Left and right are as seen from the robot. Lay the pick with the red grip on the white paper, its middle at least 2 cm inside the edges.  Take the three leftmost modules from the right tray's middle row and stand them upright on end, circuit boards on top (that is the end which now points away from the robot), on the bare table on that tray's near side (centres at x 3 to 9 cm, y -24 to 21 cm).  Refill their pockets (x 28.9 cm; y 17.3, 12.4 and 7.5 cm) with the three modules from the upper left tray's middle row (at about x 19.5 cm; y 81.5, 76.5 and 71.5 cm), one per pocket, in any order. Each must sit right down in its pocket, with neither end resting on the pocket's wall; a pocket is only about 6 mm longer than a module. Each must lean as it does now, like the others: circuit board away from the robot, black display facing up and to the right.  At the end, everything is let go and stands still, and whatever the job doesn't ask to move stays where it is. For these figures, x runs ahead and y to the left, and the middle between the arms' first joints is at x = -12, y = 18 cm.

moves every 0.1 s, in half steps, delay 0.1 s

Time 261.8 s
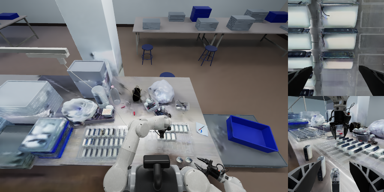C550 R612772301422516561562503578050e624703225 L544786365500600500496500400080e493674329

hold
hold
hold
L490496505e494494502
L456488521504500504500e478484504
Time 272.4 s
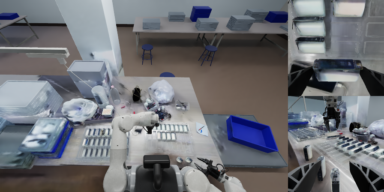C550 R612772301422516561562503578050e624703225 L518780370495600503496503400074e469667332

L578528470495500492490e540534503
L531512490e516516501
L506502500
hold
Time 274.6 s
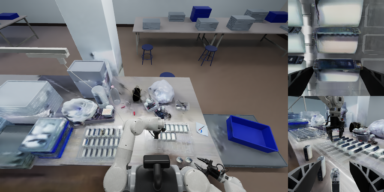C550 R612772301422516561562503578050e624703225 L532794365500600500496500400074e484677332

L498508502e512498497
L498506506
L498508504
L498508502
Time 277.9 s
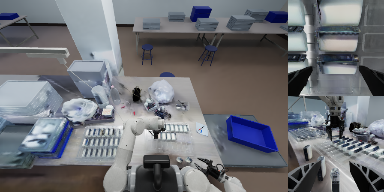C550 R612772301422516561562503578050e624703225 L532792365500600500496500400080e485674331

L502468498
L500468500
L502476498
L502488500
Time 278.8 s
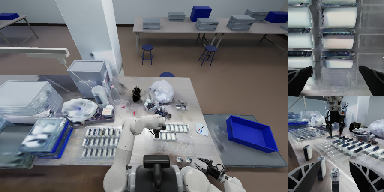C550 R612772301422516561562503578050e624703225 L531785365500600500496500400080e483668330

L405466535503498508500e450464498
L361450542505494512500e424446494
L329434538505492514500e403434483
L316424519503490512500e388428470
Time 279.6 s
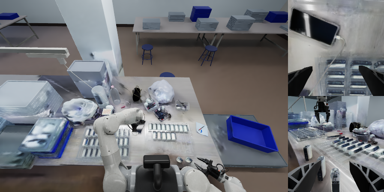C550 R612772301422516561562503578050e624703225 L473762369487599503502503400080e447648319

L412456417497500490500e384478407
L444468418497504486500e398494408
L469478424497506486500e416506418
L489484437499506488500e433514433
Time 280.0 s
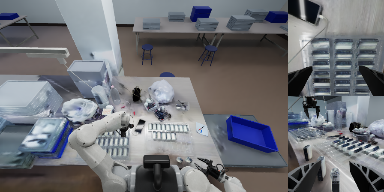C550 R612772301422516561562503578050e624703225 L456754353494600500501500400080e425643301

L499490454499506490500e451516450
L504494472501504492500e472510470
L503498488e489504487
hold
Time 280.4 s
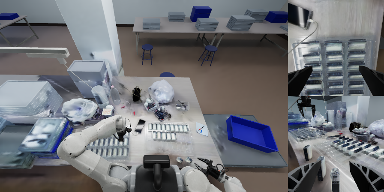C550 R612772301422516561562503578050e624703225 L456752345500600500498500400080e416646292

hold
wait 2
L498502506e500502502
L490504523502498496500e496508504
L477506544505498492500e490518505
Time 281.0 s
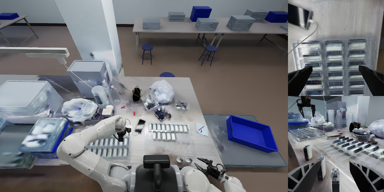C550 R612772301422516561562503578050e624703225 L455752346501600501497501400080e415647292

L459510563507498488500e484526505
L440518574509496489500e479534507
L414524578509494489500e476542504
L391532570507494490500e474546502
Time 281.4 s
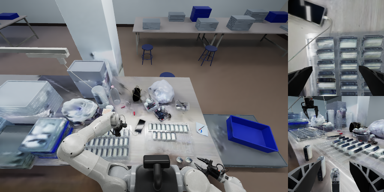C550 R612772301422516561562503578050e624703225 L449754358508600506497506400080e412651292

L363538558506492494500e474550500
L341546537504492498500e474550496
L323552513502492502500e475552492
L313554484498494506500e475552488
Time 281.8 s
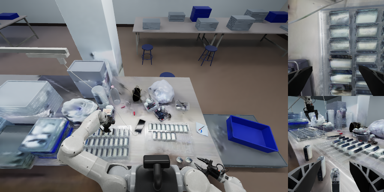C550 R612772301422516561562503578050e624703225 L418762370513598512500512401080e406662292

L313554458493494510500e477548486
L318550435491494511500e481544483
L333542420489494511500e483538481
L354534413487494511500e485534483
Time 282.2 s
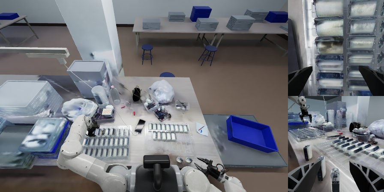C550 R612772301422516561562503578050e624703225 L382772361506599508501508400080e402671289

L384524417489496509500e489526485
L415516434491498507500e493518487
L449508458494498506500e496512494
L479504484e498506498
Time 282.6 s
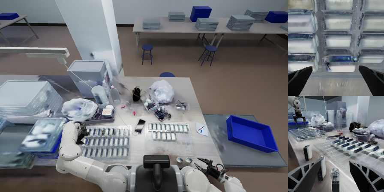C550 R612772301422516561562503578050e624703225 L361777346500600501502501400080e400676286

L494500498
hold
hold
hold
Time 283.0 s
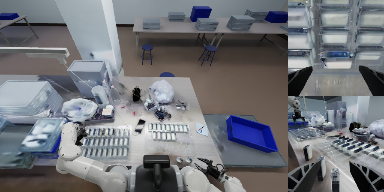C550 R612772301422516561562503578050e624703225 L359777345500600500503500400080e400677286

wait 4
L500512500
L500524500
L500530498
L500530500
L500522500
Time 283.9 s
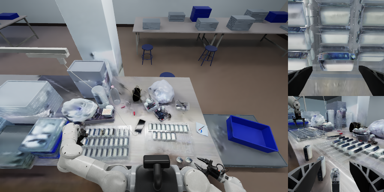C550 R612772301422516561562503578050e624703225 L359781345500600500503500400080e400678288

L500522500
L500526500
L502520498
L502516500
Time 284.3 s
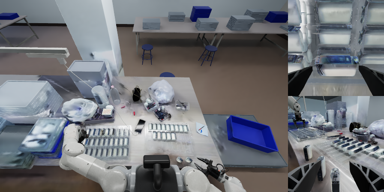C550 R612772301422516561562503578050e624703225 L359785345500600500503500400080e401680290

L502514504
L500512502
L500508500
L502504502500500500481
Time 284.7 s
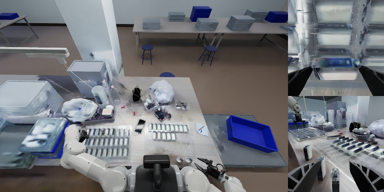C550 R612772301422516561562503578050e624703225 L359788345500600500503500400080e401681292

L502500502500500500481
L500502498500500500488
L502502500500500500488
L502500500500500500488
L502488500
L502476500
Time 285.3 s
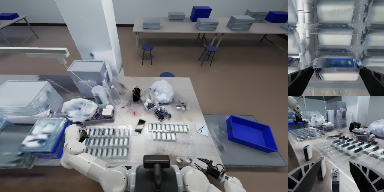C550 R612772301422516561562503578050e624703225 L359788345500600500503500400074e401681292

L500470500
L500470500
L500470502
L500470502
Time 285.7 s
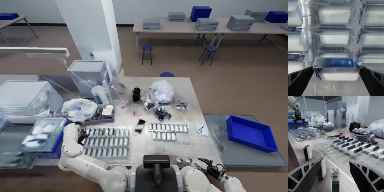C550 R612772301422516561562503578050e624703225 L359783345500600500503500400074e400679289

L500470502
L500470502
L500478504
L500490502
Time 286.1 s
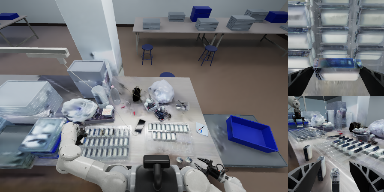C550 R612772301422516561562503578050e624703225 L359777345500600500503500400074e400677286

hold
Le504496506
Le503496508
hold
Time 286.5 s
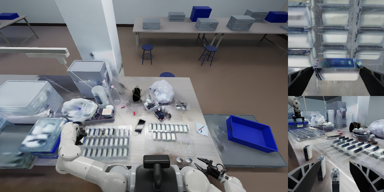C550 R612772301422516561562503578050e624703225 L359776345500600500503500400073e400676286

hold
hold
L509498509e504496506
L532496528504500496490e505492508
L564490553506500494490e507486513
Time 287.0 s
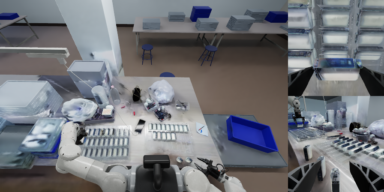C550 R612772301422516561562503578050e624703225 L360776346500600501503501400073e400675286

L597482573511500493490e509478515
L630472586513502491490e513470515
L653464581511504489490e515464517
L671456571509504489490e519458517
